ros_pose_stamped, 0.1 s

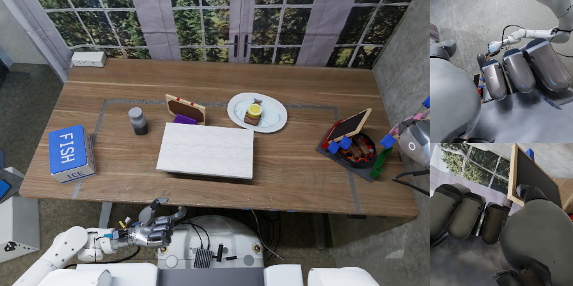R 425 -598 342, 73 -66 -18, -68 -68 -29, 8, tips -49 -151 232, -50 -168 231, -25 -143 134, -4 -144 128, 9 -151 122. L 242 106 209, 20 -44 87, -40 -85 -34, 35, tips -84 136 223, -82 179 223, -40 140 131, -21 144 128, -4 149 121. Camera -2 -2 986, 50 -2 -86, -1 -100 1
right_pose: {position: {x: 0.4252, y: -0.5984, z: 0.3422}, orientation: {x: 0.666, y: -0.379, z: 0.628, w: 0.136}}
right_gripper: {position: 0.0078}
right_thumb: {thumb_x: -0.0495, thumb_y: -0.1514, thumb_z: 0.2320}
right_index: {index_x: -0.0496, index_y: -0.1676, index_z: 0.2311}
right_middle: {middle_x: -0.0255, middle_y: -0.1434, middle_z: 0.1344}
right_ring: {ring_x: -0.0036, ring_y: -0.1439, ring_z: 0.1277}
right_little: {little_x: 0.0095, little_y: -0.1510, little_z: 0.1218}
left_pose: {position: {x: 0.2425, y: 0.1059, z: 0.2089}, orientation: {x: 0.146, y: -0.206, z: 0.951, w: 0.178}}
left_gripper: {position: 0.0354}
left_thumb: {thumb_x: -0.0841, thumb_y: 0.1362, thumb_z: 0.2234}
left_index: {index_x: -0.0818, index_y: 0.1789, index_z: 0.2234}
left_middle: {middle_x: -0.0402, middle_y: 0.1401, middle_z: 0.1312}
left_ring: {ring_x: -0.0207, ring_y: 0.1444, ring_z: 0.1280}
left_little: {little_x: -0.0044, little_y: 0.1488, little_z: 0.1211}

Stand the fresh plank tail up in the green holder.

right_pose: {position: {x: 0.4190, y: -0.6058, z: 0.3184}, orientation: {x: 0.689, y: -0.339, z: 0.623, w: 0.151}}
right_gripper: {position: 0.0000}
right_thumb: {thumb_x: -0.0495, thumb_y: -0.1512, thumb_z: 0.2321}
right_index: {index_x: -0.0495, index_y: -0.1675, index_z: 0.2310}
left_pose: {position: {x: 0.2426, y: 0.1059, z: 0.2089}, orientation: {x: 0.145, y: -0.206, z: 0.951, w: 0.178}}
left_gripper: {position: 0.0381}
left_thumb: {thumb_x: -0.0841, thumb_y: 0.1362, thumb_z: 0.2233}
left_index: {index_x: -0.0818, index_y: 0.1788, index_z: 0.2234}
left_ring: {ring_x: -0.0207, ring_y: 0.1444, ring_z: 0.1281}
left_little: {little_x: -0.0044, little_y: 0.1488, little_z: 0.1210}
